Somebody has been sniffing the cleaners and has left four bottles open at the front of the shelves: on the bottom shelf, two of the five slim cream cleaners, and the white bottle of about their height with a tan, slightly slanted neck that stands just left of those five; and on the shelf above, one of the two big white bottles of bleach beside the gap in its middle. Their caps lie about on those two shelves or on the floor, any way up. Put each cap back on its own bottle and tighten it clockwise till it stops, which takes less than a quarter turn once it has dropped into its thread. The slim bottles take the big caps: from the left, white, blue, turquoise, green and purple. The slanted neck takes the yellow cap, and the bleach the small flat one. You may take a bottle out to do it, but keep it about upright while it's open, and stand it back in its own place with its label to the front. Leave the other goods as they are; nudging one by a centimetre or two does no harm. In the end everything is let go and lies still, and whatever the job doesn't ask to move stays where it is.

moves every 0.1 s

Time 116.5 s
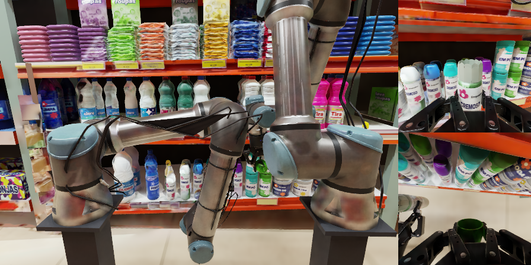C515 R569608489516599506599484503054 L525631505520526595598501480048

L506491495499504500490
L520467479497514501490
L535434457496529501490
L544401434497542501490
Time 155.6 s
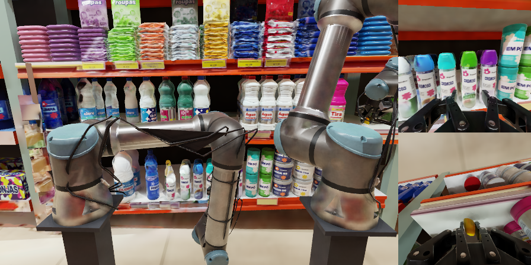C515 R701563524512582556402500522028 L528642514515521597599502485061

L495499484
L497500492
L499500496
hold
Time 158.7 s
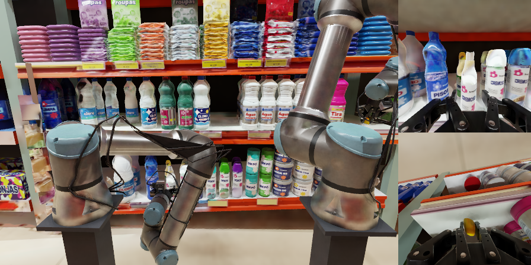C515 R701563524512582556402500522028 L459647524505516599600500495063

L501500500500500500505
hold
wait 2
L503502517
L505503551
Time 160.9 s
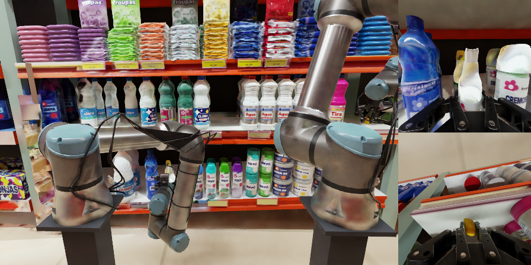C515 R701563524512582556402500522028 L460647542505516599600500495049

L500484500500500500460
L500484500500500500460
L500487501500500499460
L500492501
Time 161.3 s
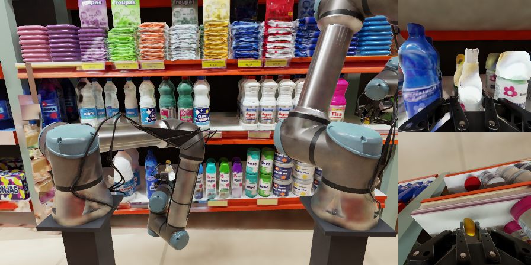C515 R701563524512582556402500522028 L460644542505516599600500495049

L501495501
L501497501
hold
hold
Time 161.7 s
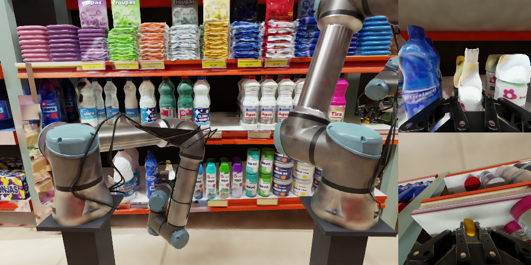C515 R701563524512582556402500522028 L460643542505516599600500495049

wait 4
L501501487500501500490
L502499461500504500490
L502495437500507499490
L501493431500508499490
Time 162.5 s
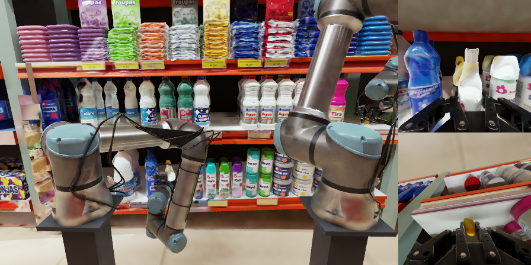C515 R701563524512582556402500522028 L461642535508516598600499492049

L500493445500507499490
L499495464500505499490
L498497480
L499499490
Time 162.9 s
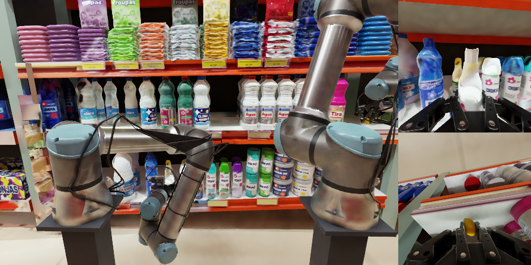C515 R701563524512582556402500522028 L461641524513515598599498487049

L499500495
L499501497
L499501498
hold
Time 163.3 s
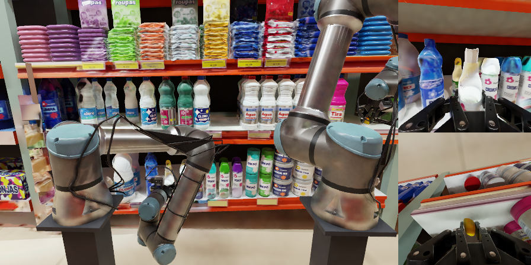C515 R701563524512582556402500522028 L461641523513515598599498487049

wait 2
L530491494499508500490
L585473477500523500490
L613463466500530500490
L600466469500527500490
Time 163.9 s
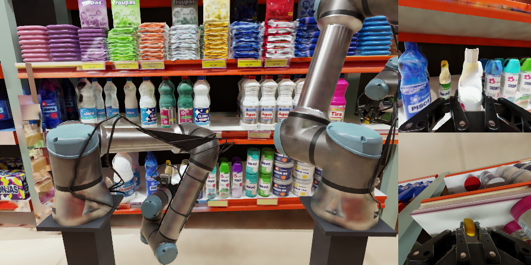C515 R701563524512582556402500522028 L475637519526516595596498474049

L572475476500519500490
L541485485500511500490
L521492492500506500490
L511495496
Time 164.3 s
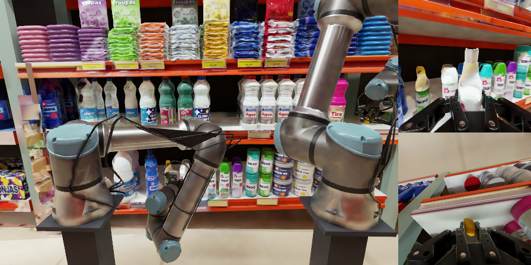C515 R701563524512582556402500522028 L488632515538516591593498462049

L506497499
L503498500
hold
hold
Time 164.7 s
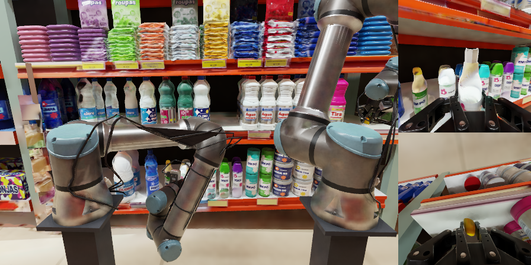C515 R701563524512582556402500522028 L490632514539516591592498461049

hold
L508498501500501500490
L534489501500506500490
L573475499499514500490
L617456494499524501490
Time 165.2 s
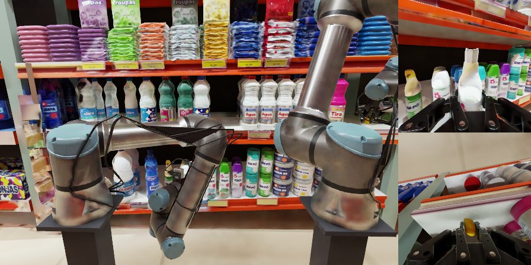C515 R701563524512582556402500522028 L497629515543516589590498456049

L604460494499522500490
L631441485499528501490
L598453487499522500490
L623432475499529500490
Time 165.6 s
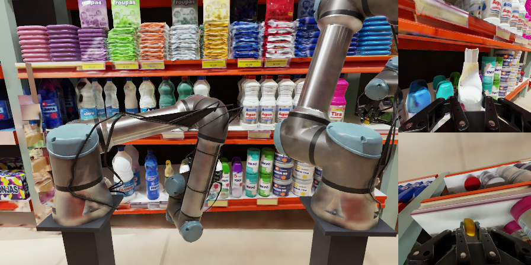C515 R701563524512582556402500522028 L525618512561518577579498439049

L594445478499522500490
L617421464500530500490
L589437470500523500490
L605412454500530499490
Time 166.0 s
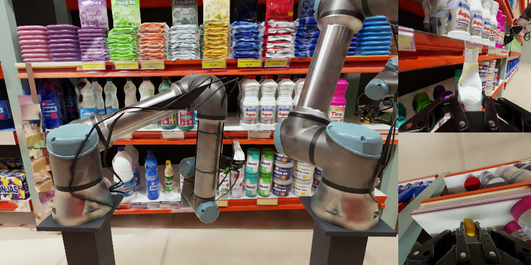C515 R701563524512582556402500522028 L550602505576518562564498423049

L579431462500523499490
L589409447500529499490
L565429458500522499490
L569411445501526499490
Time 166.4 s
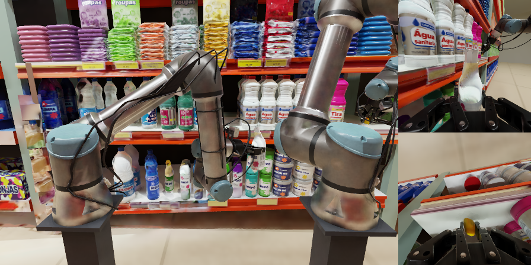C515 R701563524512582556402500522028 L570583495588518545546498411049

L565403438501528499490
L550421448501523499490
L542423449501522499490
L529440459501517499490
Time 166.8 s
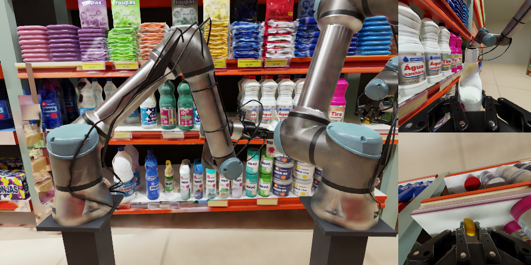C515 R701563524512582556402500522028 L583563482595517526527498404049

L520458471501511499490
L512473481500507499490
L507485489500504499490
L504493494
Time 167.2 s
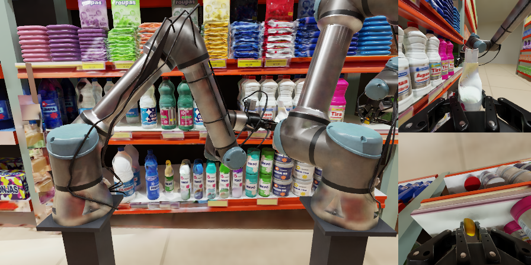C515 R701563524512582556402500522028 L587555477597516519520498402049

L502496497
L502498498
L501499499
hold
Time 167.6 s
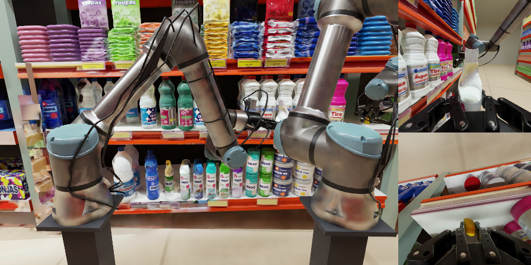C515 R701563524512582556402500522028 L587554476597516518519498402049

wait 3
R499491496499499498490
R495469484497495495490
R488440467495491491490
R478413449493486487490
R467400435491483485490
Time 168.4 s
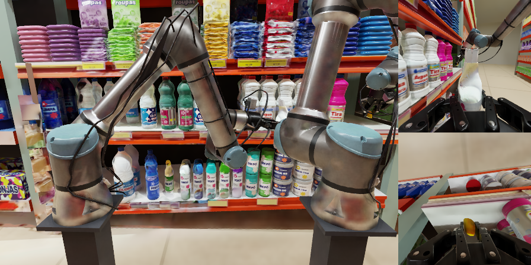C515 R698551518514583554401506515028 L587554476597516518519498402049

R471419446493486488490
R467427447493487489490
R471444457494489491490
R478462469496492494490
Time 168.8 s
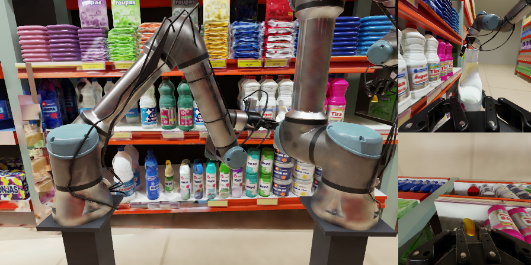C515 R691532505516585551401516503028 L587554476597516518519498402049

R486476480497495496490
R492487489499498498490
R496493494
R498496497
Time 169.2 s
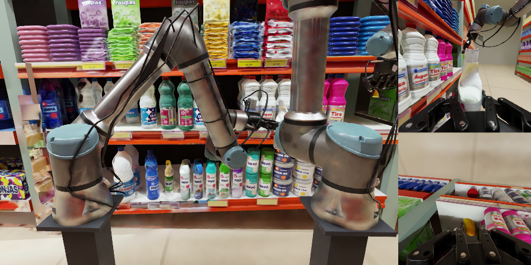C515 R688528501516585550402519500028 L587554476597516518519498402049

R499498498
hold
hold
hold
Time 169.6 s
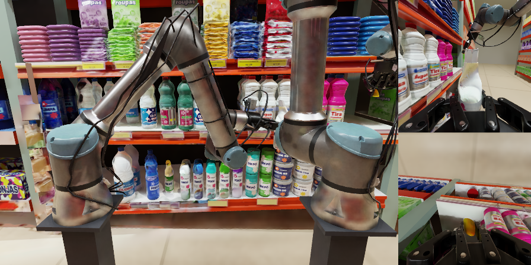C515 R688528501516585550402519500028 L587555476597516518519498402049

R486499504499496500490
R448495511496485499490
R391491517492469497490
R397491516493471498490
R349489509490457496490
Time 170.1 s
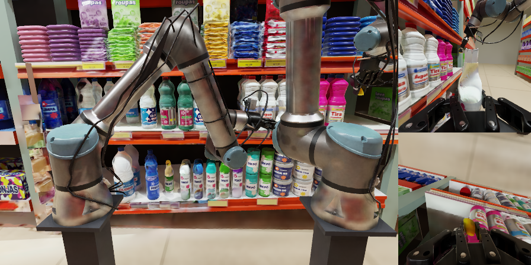C515 R670526504509587548404520482028 L587555476597516518519498402049

R381492504493466497490
R338491488491452496490
R373494486493462497490
R337494465491449496490
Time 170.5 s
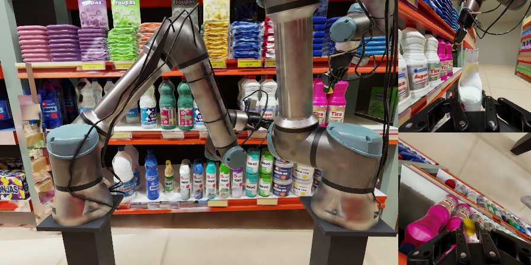C515 R636524504496590543416520449028 L587555476597516518519498402049

R375496468493461497490
R350498445492450496490
R388499454494462497490
R375501435494455496490
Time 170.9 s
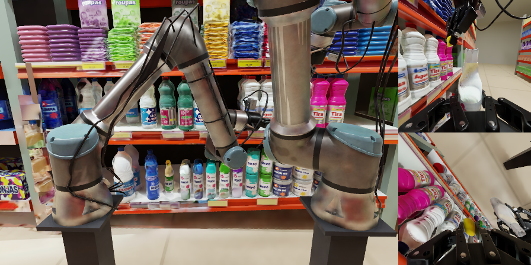C515 R603523494484593533441518421028 L587555476597516518519498402049

R409501448495466497490
R409503438495464497490
R427503445496470498490
R447503458497478499490
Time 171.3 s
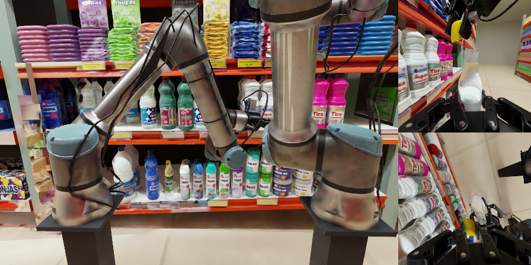C515 R581523480478595524467516407028 L587555476597516518519498402049

R466502472498485499490
R482501485499492500490
R491501492500496500490
R496500497
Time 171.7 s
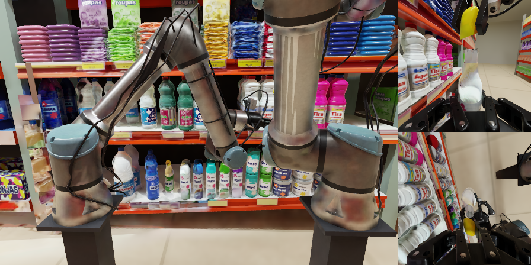C515 R575524475477595521476515404028 L587555476597516518519498402049

R498500498
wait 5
R501501500
R502503499
R503506499
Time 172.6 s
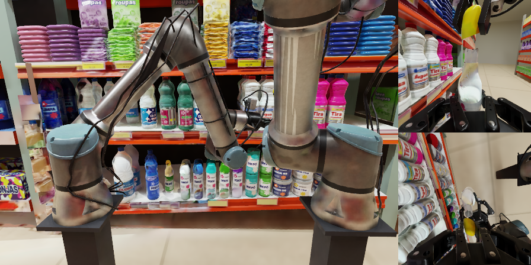C515 R574524474476595521476515404028 L587555476597516518519498402049

R505508499
R505510500
R505511500
R505510501
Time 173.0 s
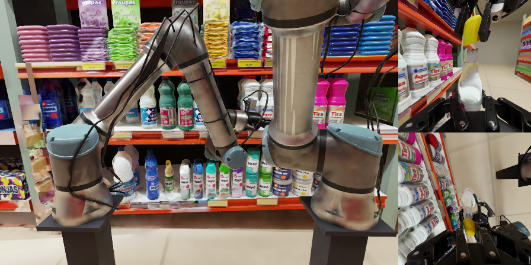C515 R575526474476595521476515404028 L587555476597516518519498402049

R504509501
R504509501
R504508501
R504509500499500499490
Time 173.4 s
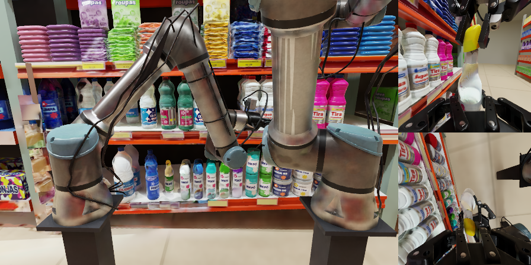C515 R576528474476595521476515404028 L587555476597516518519498402049

R504507500
R504507500
R503507500
R503506500
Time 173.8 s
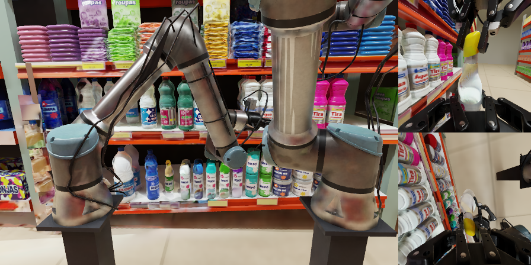C515 R577530474477595521477515404028 L587554476597516518519498402049

R503506500
R503505500
R503505501
R502504501
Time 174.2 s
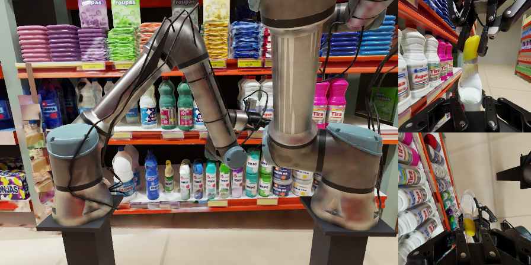C515 R577531474477595520477515404028 L587554476597516518519498402048

R502504501
R502504501
R502504500
R503504500
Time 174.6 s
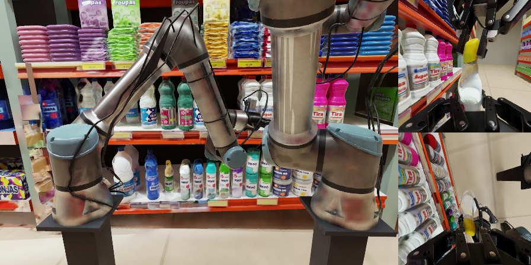C515 R578532474477595520477515404028 L587554476597516518519498402048

R503504500
R503504500
R502504500
R502503500
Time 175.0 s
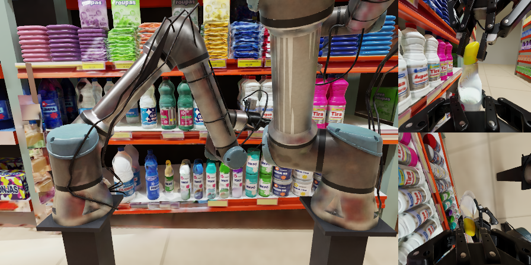C515 R578533474477595520477515404028 L587554476597516518519498402048

R502502500
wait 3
R501501501502506500490
R502502501503511500490
R502503501505515501490
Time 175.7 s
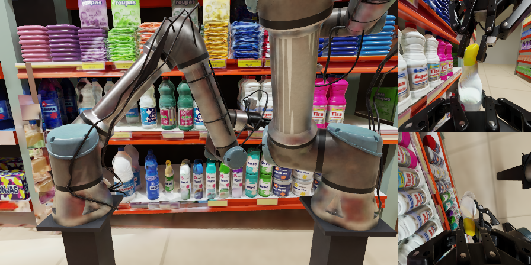C515 R579534474478595522473516405028 L587555476597516518519498402048

R502503501505513501490
R502503501505514501490
R502503501505514501490
R502503501505515501490
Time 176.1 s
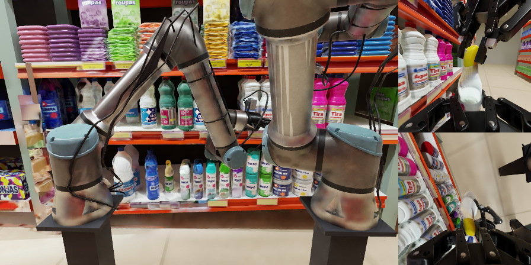C515 R579534475480594529462520410028 L587555476597516518519498402048

R502503501505515501490
R501503501507519501490
R501503501508523501490
R501502501510527502490
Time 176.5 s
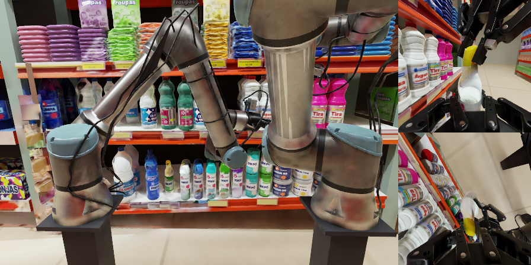C515 R579534475484591537448525418028 L587555476597517518519498402048

R502502500511529502490 L500498500
R502501500511531502490 L500497500
R502501500511531502490 L500497500
R502501500511532502490 L500497500
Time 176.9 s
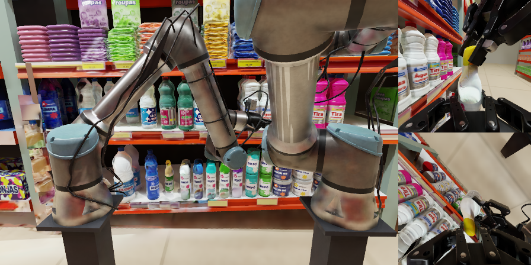C515 R580534476494587549430531436028 L587555476597517518519498402048

R502501500512532502490 L500497500
R501501500512532502490 L500497500
R501501499512532502490 L500497499
R501501499512532502490 L500497499
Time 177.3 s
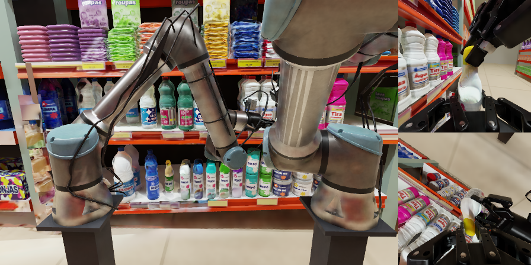C515 R580534476507582557415535460028 L587555476597517518519498402048

R501501499512532503490 L500497500
R502501499512532503490 L500497500
R502501499512532503490 L500498500
R502501499511532502490 L500498500
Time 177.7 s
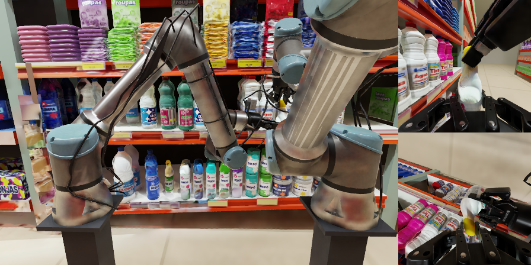C515 R581534476521576562407536488028 L587555476597516518519498402048

R502502498511532502490
R500500500500500500490
R500500500500500500490
R499499501498494500490
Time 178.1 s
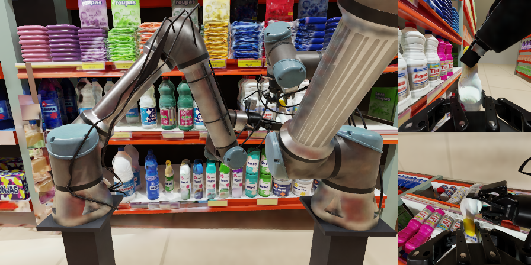C515 R581534476529573562406535503028 L587555476597516518519498402048

R499498500498495500490
R499497500499497500490
R498497499
R498497499
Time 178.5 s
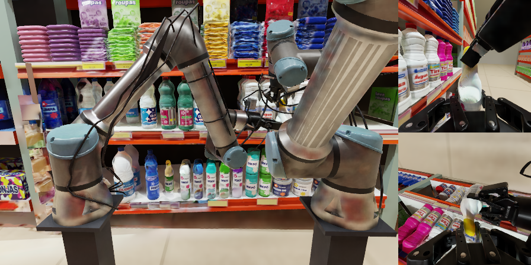C515 R581533476527574562406535499028 L587554476597516518519498402048

R498496500
R498497500
R498497500
R499498500501503500490 L500502500
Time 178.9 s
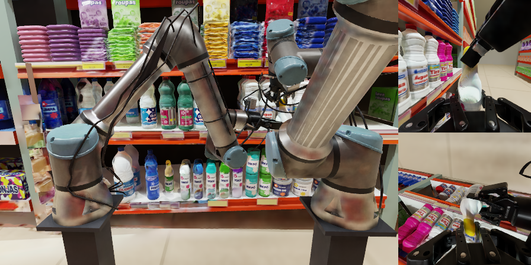C515 R581533476527574562406535499028 L587554476597515518519498402048

R499499500503507500490 L500502500
R500499500504511501490 L500503500
R500499501505513501490 L500503500
R500499501506514501490 L500503500
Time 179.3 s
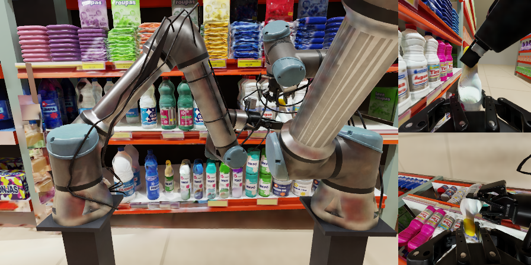C515 R581533476532572561406535507028 L587554476597515518519498402049

R500500500500500500490 L500503500
R500500500500500500490 L500502500
L500502500
L500502500
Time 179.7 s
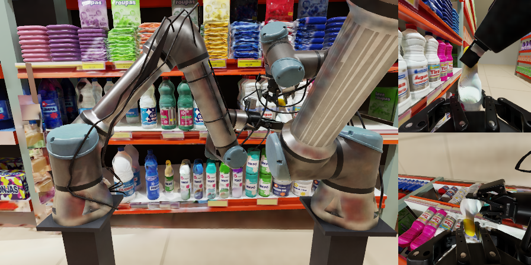C515 R581533476533572561407534509028 L587554476597515518519498402049

L500502500
R499499500 L500502500
R499498500
R499497500
R499496500
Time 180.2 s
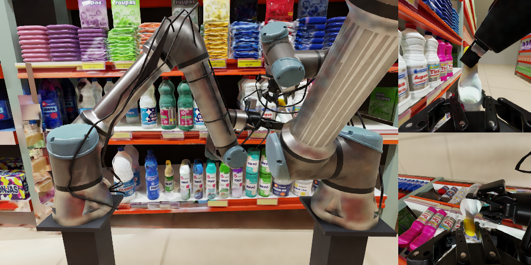C515 R581533475532572561407535509028 L587554476597516518519498402049

R498496500
R500500500
hold
hold
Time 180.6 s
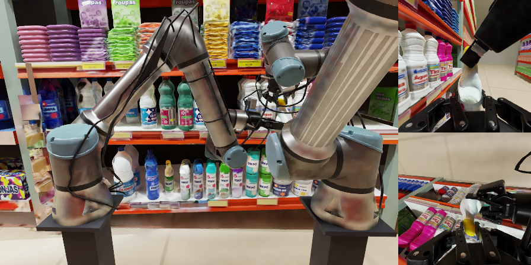C515 R581533475532573561407535509028 L587554476597516518519498402049

hold
R500500500500500500540
R500499500500500500540
R500499500500500500540
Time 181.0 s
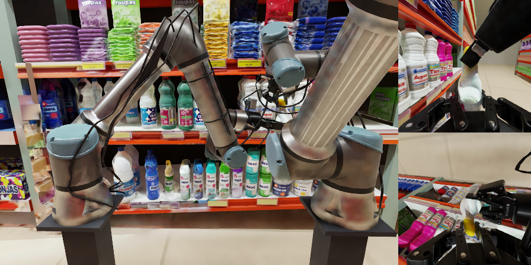C515 R581533475532572561407534509032 L587554476597516518519498402048

R500499500500500500540
R495480495500500500540
R490462491499500500525
R489443490499500500509
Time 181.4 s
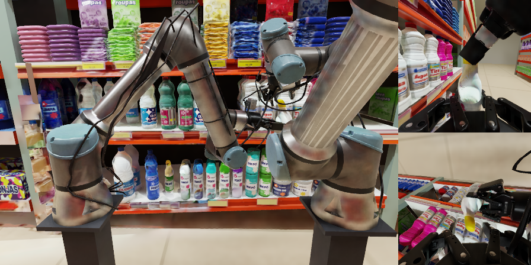C515 R580529475532572561407534509071 L587555476597516518519498402048

R490431490500500500509
R493429493
R496430495
R498448497
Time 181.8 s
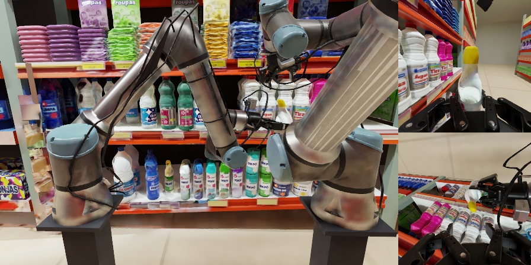C515 R578513473532572561407534509076 L587554476597516518519498402048

R499465498
R499480498
R499490499
R499496499
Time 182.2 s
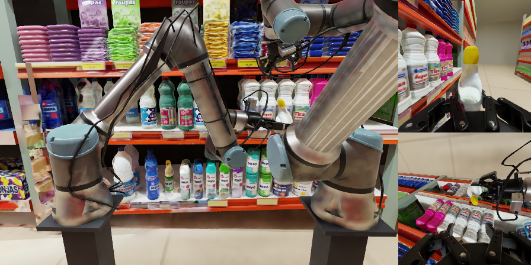C515 R578506472532572561407534509076 L587554476597516518519498402048

hold
R500503500
R500504500
R500504501
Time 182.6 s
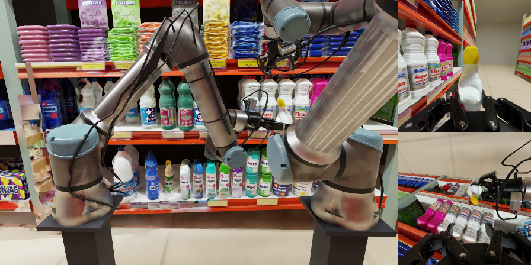C515 R578505472532572561407534509076 L587554476597516518519498402048

R500504501
R500503500
hold
hold
